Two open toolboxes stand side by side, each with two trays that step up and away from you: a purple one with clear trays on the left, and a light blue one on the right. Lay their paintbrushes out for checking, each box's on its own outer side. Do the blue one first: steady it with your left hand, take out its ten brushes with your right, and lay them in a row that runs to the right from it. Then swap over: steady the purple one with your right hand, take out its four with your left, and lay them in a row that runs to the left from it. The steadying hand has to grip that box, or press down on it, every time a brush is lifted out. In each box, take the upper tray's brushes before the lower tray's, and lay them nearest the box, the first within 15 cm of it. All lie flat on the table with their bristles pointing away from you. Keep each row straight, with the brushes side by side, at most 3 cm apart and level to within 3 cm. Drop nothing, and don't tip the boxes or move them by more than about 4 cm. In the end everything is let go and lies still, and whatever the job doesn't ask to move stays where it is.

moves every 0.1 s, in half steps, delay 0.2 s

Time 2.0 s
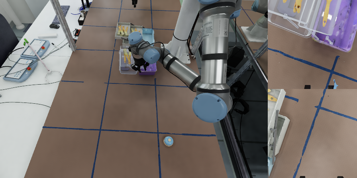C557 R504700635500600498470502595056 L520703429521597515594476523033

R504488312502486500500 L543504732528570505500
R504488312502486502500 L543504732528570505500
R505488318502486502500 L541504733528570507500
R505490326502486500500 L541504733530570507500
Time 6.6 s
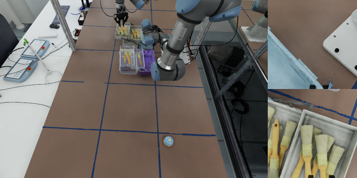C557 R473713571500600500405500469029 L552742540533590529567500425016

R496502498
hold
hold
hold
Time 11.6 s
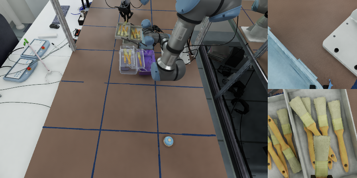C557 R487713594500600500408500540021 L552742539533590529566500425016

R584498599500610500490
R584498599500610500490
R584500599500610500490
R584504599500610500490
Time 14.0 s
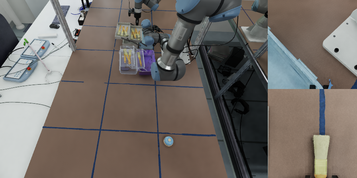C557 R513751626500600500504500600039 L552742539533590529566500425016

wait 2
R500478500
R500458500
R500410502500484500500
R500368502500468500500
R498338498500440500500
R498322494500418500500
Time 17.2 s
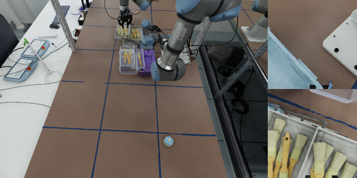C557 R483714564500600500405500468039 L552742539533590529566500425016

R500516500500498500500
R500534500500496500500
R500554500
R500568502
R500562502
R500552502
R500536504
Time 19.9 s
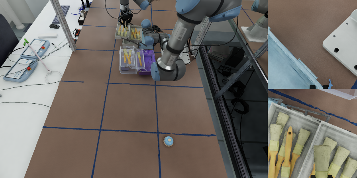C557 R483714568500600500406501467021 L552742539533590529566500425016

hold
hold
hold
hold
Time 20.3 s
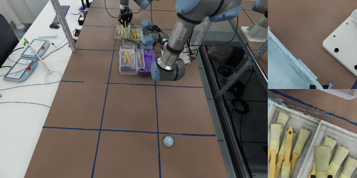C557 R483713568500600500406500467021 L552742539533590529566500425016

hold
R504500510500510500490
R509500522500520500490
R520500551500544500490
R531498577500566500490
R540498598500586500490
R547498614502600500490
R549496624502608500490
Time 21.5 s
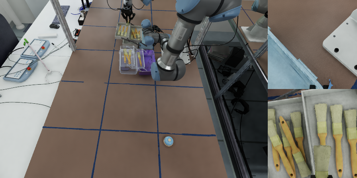C557 R491713590500600500405500531021 L552742539533590529566500425016

R553496632500614500490
R553500632500614500490
R553504632500614500490
R553532634500612500490
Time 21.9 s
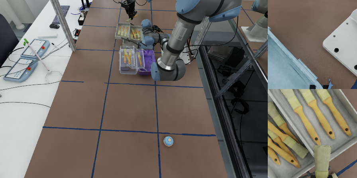C557 R497713604500600500426500567021 L552742539533590529566500425016

R554558636500612500490
R551602630500602500490
R549636622500592500490
R542664604502572500490
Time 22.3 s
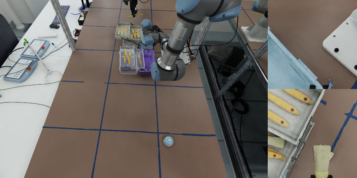C557 R503716620500600500464500593021 L552742539533590529566500425016

R536678587502556500490
R527666561502538500490
R518650539500524500490
R511614524500514500490
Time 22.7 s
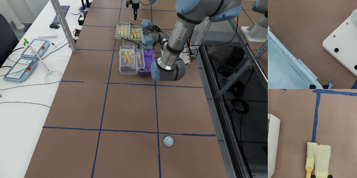C557 R508733632500600500496500600021 L552742539533590529566500425016

R507582514500508500490
R504554506
R502534502
R502520500500500500517
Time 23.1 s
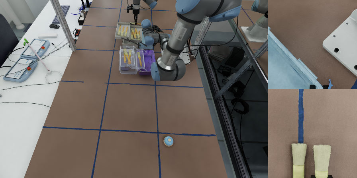C557 R509749636500600500504500600021 L552742539533590529566500425016

R502512500500500500517
R502508500500500500517
R500504500500500500517
R500504500500500500510
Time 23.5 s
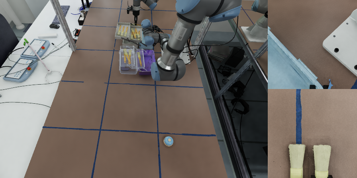C557 R510751636500600500504500600024 L552742539533590529566500425016

hold
hold
hold
hold
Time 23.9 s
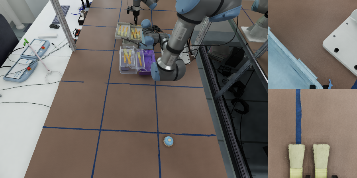C557 R510752637500600500504500600038 L552742539533590529566500425016

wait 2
R500480500
R500460500
R498412490500486500500
R493368480500474500500
R484336457500448500491
R477316435500428500491
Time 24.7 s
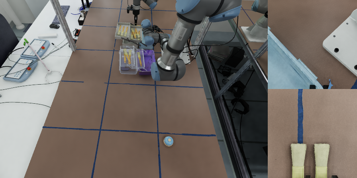C557 R509747636500600500503500600038 L552742539533590529566500425016

R466324403500410500491
R459338378500398500490
R448376348500394500500
R441408326500392500500
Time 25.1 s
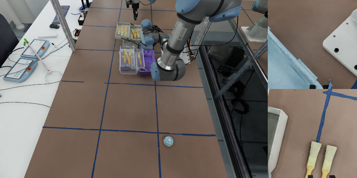C557 R507727628500600500476500597030 L552742539533590529566500425016

R434444311500394500500
R430472299500396500500
R430492293502398500500
R427502289502400500500
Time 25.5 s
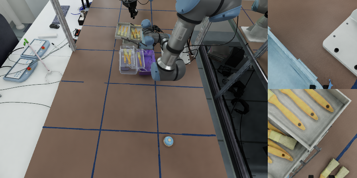C557 R498715606500600500432500574028 L552742539533590529566500425016

R429508291500402500500
R430510293500404500500
R441508326500420500500
R452506358500434500500
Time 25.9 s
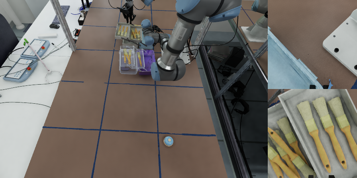C557 R491715584500600500410500544028 L552742539533590529566500425016

R468504405500456500500
R482502443500474500500
R491502470500486500500
R495502486500494500500
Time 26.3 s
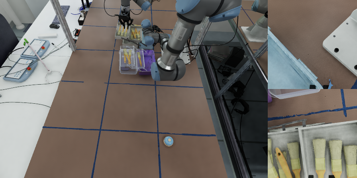C557 R484716564500600500401500515028 L552742539533590529566500425016

R498500494
hold
hold
hold
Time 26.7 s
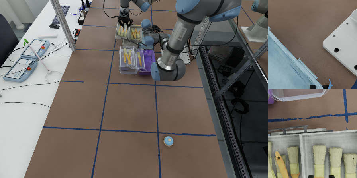C557 R484716563500600500401500513028 L552742539533590529566500425016

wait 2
R500518500
R500534500500498500500
R500554500
R500568502
R502562502
R502552502
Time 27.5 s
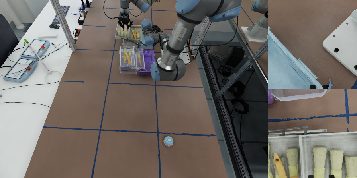C557 R483720562500600500401500512028 L552742539533590529566500425016

R502538502
R500526502
R500518504
R500512504
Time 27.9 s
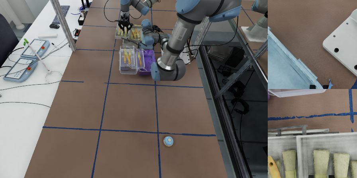C557 R484726562500600500401500511028 L552742539533590529566500425016

R500508504502500500473
R500506502502500500473
R500504502500500500473
hold
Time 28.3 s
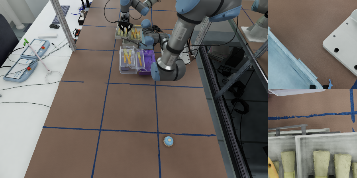C557 R483727562500600500401500511028 L552742539533590529566500425016

R500488502500500500480
R500474502500500500480
R500450506500500500480
R500426510
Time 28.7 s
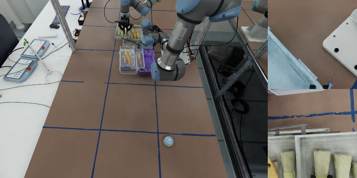C557 R484727563500600500401500511021 L552742539533590529566500425016

R499424518
R501428526
R501448522
R501466518
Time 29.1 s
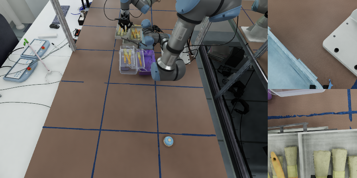C557 R484720564500600500401500511021 L552742539533590529566500425016

R500480512
R498488506
R498494504
hold
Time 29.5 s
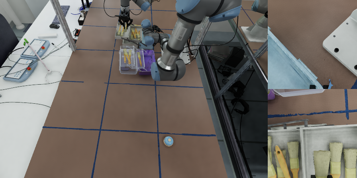C557 R484716566500600500401500511021 L552742539533590529566500425016

hold
hold
hold
hold
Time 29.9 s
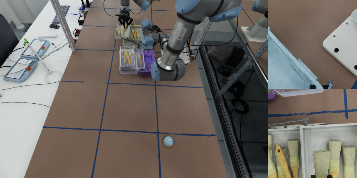C557 R484715567500600500401500511021 L552742539533590529566500425016

hold
hold
hold
hold
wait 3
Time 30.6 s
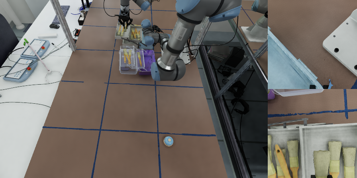C557 R484716566500600500401500512021 L552742539533590529566500425016

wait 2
R507498518500510500490
R511496536500520500490
R525494583500546500490
R537492627500568500490
R547488664500588500490
R556488688500602500490
R560486702500608500490
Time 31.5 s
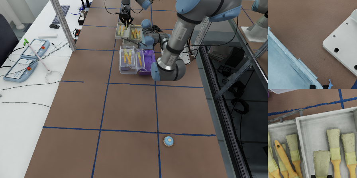C557 R486715574500600500404500527021 L552742539533590529566500425016

R562486708500612500490
R563498712500614500490
R565510712500614500490
R562540706500610500490
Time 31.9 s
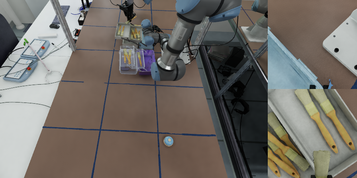C557 R494714601500600501429500570021 L552742539533590529566500425016

R562566700498606500490
R558600686498596500490
R553626672498588500490
R546648650500574500490
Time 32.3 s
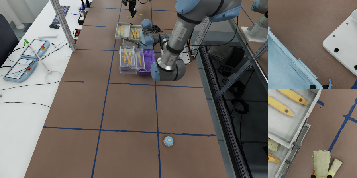C557 R501720625500600500467500594021 L552742539533590529566500425016

R541660630500564500490
R530652595500546500490
R521640565500530500490
R514608539500518500490
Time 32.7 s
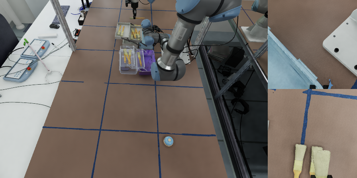C557 R506737642500600500497500600021 L552742539533590529566500425016

R509578522500508500490
R504550512
R502532506
R502518504500502500514
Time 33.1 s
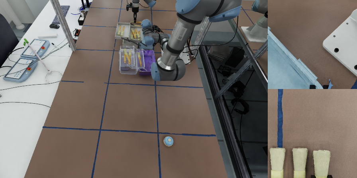C557 R508750647500600500504500600021 L552742539533590529566500425016

R500510502500500500512
R500506502500500500512
R500504502500500500512
R500502502500500500507
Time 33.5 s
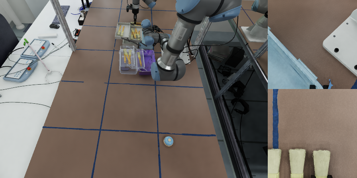C557 R508752647500600500504500600025 L552742539533590529566500425016

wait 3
R500482500
R500464500
R493418484500488500500
R487378471500476500500
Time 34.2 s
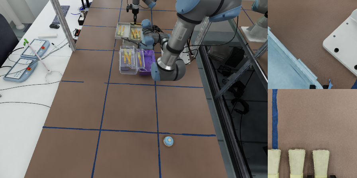C557 R508752647500600500504500600032 L552742539533590529566500425016

R474350441500452500490
R463336415500432500490
R451338388500414500490
R443346370500402500490
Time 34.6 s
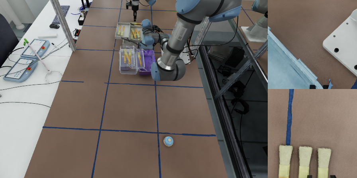C557 R506737643500600500491500600032 L552742539533590529566500425016

R436370352500396500500
R429390339500392500500
R425422325500392500500
R420448315500392500500
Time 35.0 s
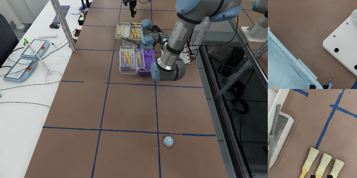C557 R500722629500600500457500590022 L552742539533590529566500425016

R416474307500394500500
R414494303500394500500
R416504305500398500500
R416508307500400500500
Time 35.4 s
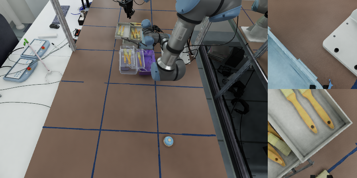C557 R489715604500600500419500558022 L552742539533590529566500425016

R431508337500418500500
R445508368500434500500
R464504411500456500500
R478502447500472500500
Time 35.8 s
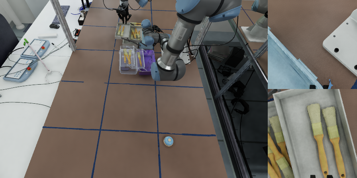C557 R479716583500600500403500523022 L552742539533590529566500425016

R489502470500486500500
R495500486500492500500
R498500492
R500500496
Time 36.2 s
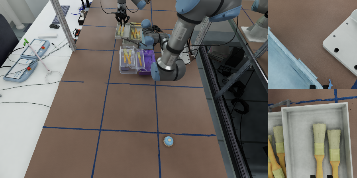C557 R476716577500600500401500513022 L552742539533590529566500425016

hold
hold
hold
hold
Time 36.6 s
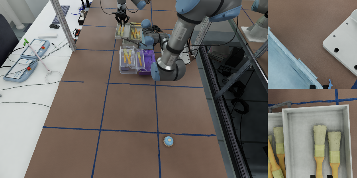C557 R476716576500600500401500511022 L552742539533590529566500425016

hold
R500516500
R500534500
R500552502
R500568504
R500562504
R500552504
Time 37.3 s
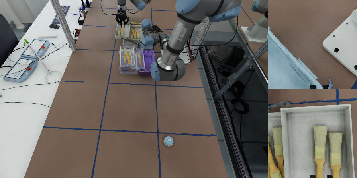C557 R476720576500600500401500511022 L552742539533590529566500425016

R500538504
R500526502
R500516502
R500510502
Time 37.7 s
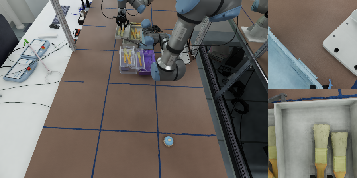C557 R476726576500600500401500511022 L552742539533590529566500425016

R500506502502502500478
R500506504502502500478
R500504504502502500478
hold
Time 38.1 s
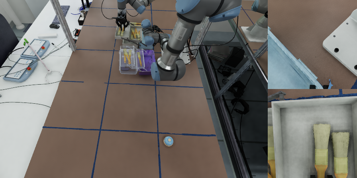C557 R476727576500600500401500511022 L552742539533590529566500425016

R502488502500500500487
R502474502500500500487
R502450506500500500487
R500426510
